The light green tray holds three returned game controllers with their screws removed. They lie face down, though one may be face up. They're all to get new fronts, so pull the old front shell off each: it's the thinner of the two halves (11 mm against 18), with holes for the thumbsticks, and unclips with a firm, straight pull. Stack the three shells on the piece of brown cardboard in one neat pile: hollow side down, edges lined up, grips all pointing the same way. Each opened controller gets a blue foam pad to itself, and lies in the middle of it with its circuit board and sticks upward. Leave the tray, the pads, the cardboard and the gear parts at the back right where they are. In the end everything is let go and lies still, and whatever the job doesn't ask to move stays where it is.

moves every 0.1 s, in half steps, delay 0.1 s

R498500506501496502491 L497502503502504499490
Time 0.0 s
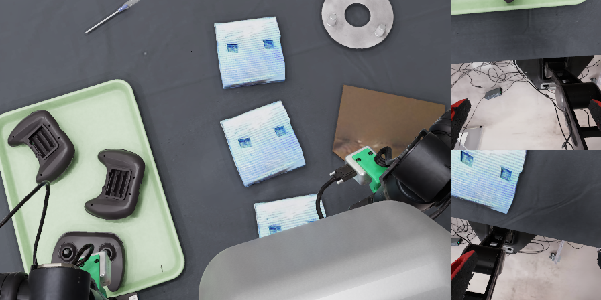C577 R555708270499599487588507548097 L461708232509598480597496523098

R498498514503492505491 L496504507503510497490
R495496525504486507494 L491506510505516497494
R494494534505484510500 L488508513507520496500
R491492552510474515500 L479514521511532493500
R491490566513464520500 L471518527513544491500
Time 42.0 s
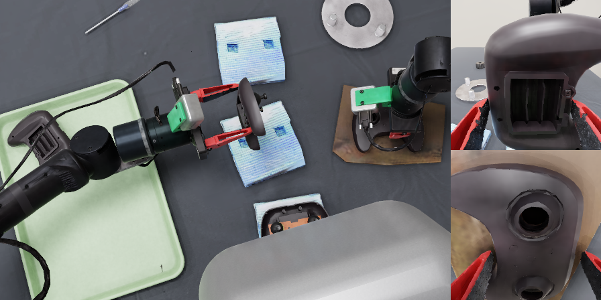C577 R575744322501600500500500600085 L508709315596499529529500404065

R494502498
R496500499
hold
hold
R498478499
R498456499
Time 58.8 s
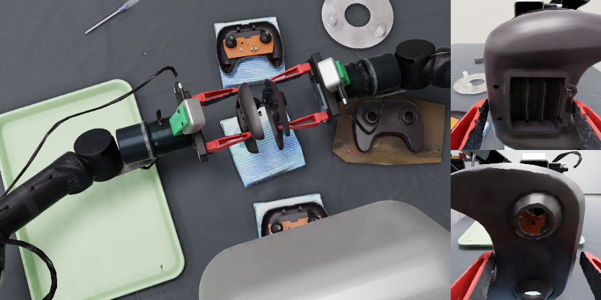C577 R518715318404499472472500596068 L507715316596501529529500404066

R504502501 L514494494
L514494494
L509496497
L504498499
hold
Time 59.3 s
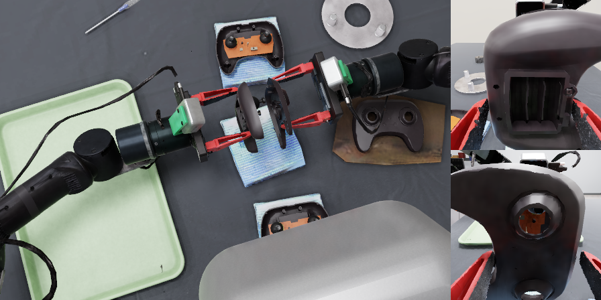C577 R519715318404499472472500596068 L508715316596501529529500404066

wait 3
R506502502501500496490
R512504501501502490490
R524508503504502480490
R534510504506504473490
R552510509511506462490
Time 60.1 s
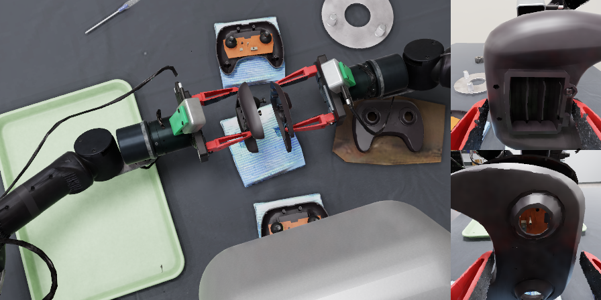C577 R522718318404511473473505596068 L508715316596501529529500404066

R566512511512508452490
R576510516516508446490
R578508519518508447490
R576508518518508447490
R575508516516506446490
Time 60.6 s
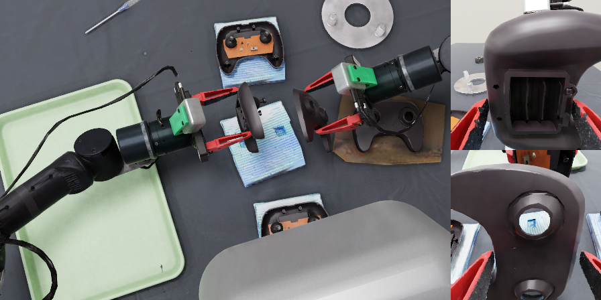C577 R539724319419556480483510598068 L508714316596501528528500404066

R573508513516504446490
R571506515516504446490
R567506512515504448490
R566508511515504448490
R566510511514504446490
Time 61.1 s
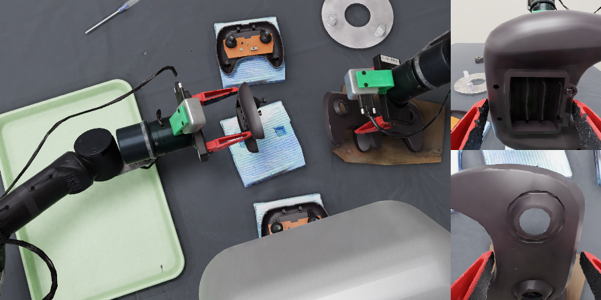C577 R558729320456589490493507599068 L508714316596501528529500404066

R562510510512504445490
R552520507510502451490
R546530505510502453490
R529546500507500469490
R507556496503498484490
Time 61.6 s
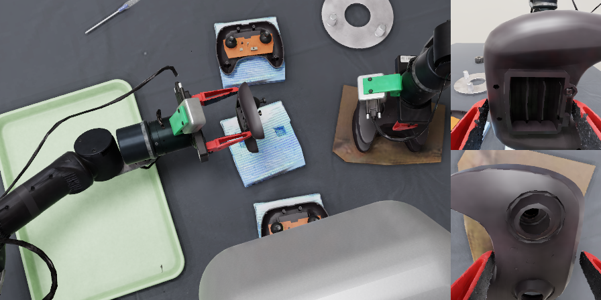C577 R574735323497600500499500600068 L508714316596501528528500404066

R499544496500498494490
R497526495
R494512498
R495508503
R495506503
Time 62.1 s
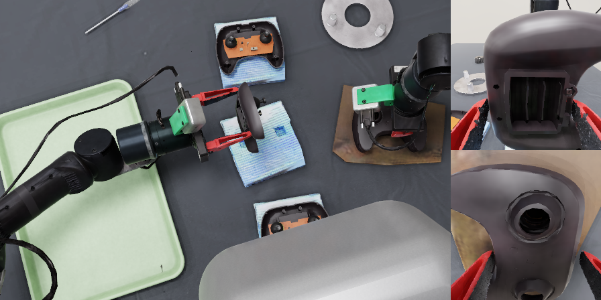C577 R575741322501600499499501600068 L508714316596501528528500404066

R495506503
R493504502501500502521
R493502502501500502521
R495500503502498501518
R495500503
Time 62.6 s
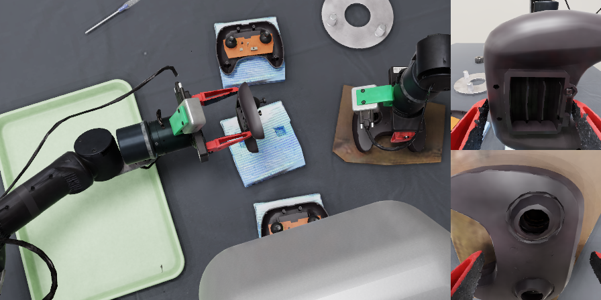C577 R575742322500600499500501600088 L508714316596501528528500404066

R495500503
R496500501
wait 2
R498476499
R498450501
R477436501498498522500
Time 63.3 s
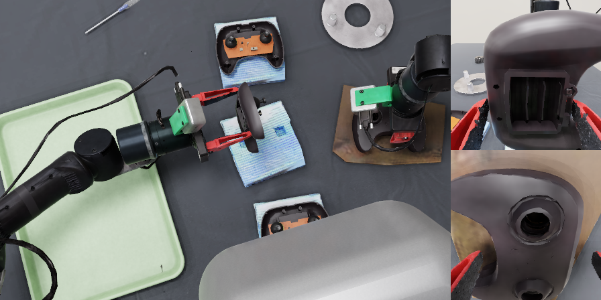C577 R573739321500600499498501600088 L508714316596501528528500404066

R460432507496496543500
R458448508495498553500
R458462508494498557500
R457472504491498558500
R457478504490500555500
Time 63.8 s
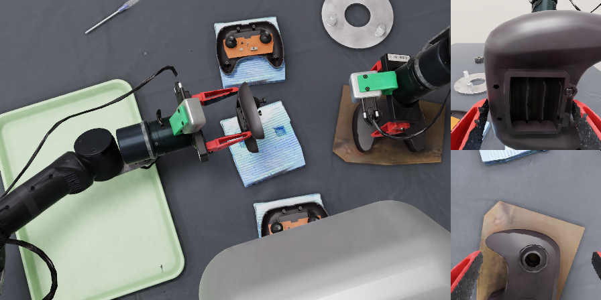C577 R558727321455589492488504599088 L508714316596501528528500404066

R458482502490500555500
R454482501488498555500
R454484501488498555500
R450484500488498555500
R447486497485496556500
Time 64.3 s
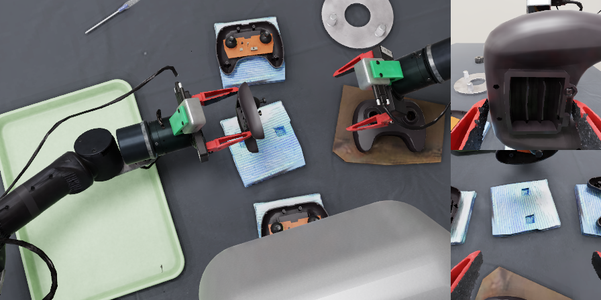C577 R545720321418554483480502598088 L508714316596501528528500404066

R443486496483496556500
R438488496483496556500
R436486491485492556500
R422486487486492554500
R411482484487492552500
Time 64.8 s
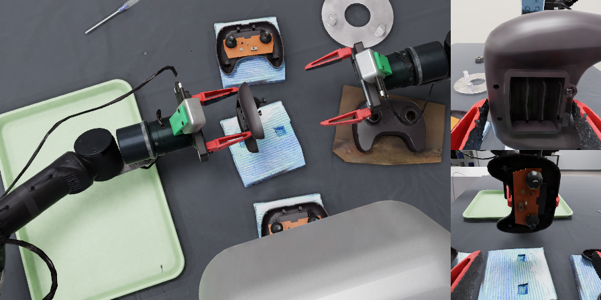C577 R531714322403507475475498597088 L508714316596501528528500404066

R413486476489492536500
R420492474492494519500
R453494484495496509500
R480496496
hold
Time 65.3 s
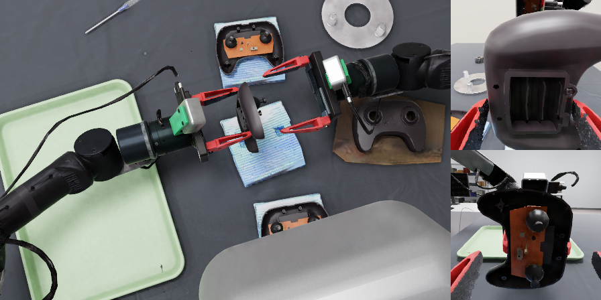C577 R517711318405488471471498596088 L508714316596501528528500404066

hold
hold
hold
hold
R480498496499500498500
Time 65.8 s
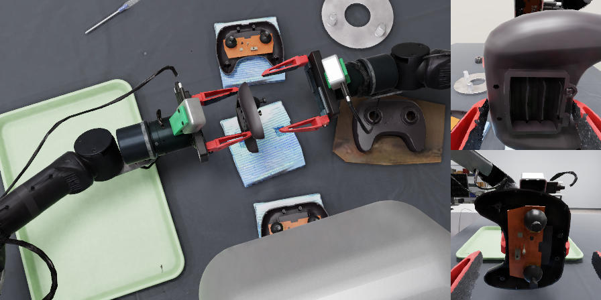C577 R517711318405488471471498596088 L508714316596501528528500404066

R457496489497498495500
R446494484
R446490480
R459490484
R470492487
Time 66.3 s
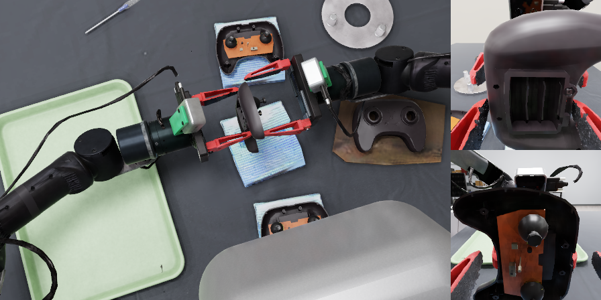C577 R508712316405490472471501596088 L508714316596501528528500404066

R481494492
R489494495
R493494496
R494496498
R496498499500500500460
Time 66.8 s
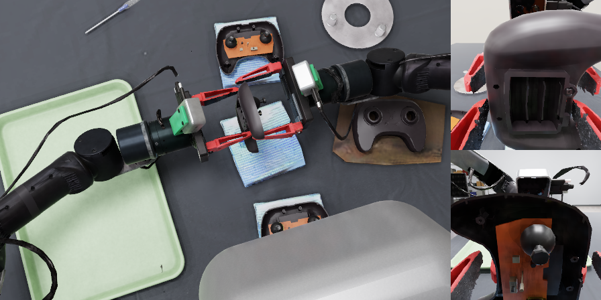C577 R506711315405490471471501596088 L508714316596501528528500404066

R496496499500500500460
R496496499500500500460
R497498497500498500460
R497498497500498500460
R496498499500500500460
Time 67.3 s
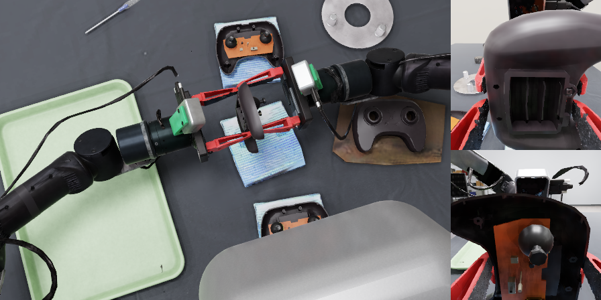C577 R506711315405490471471501596069 L508714316596500528528500404066

hold
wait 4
L500502500500498500523
L502502501500498500523
L502502499500500500519
R506502502
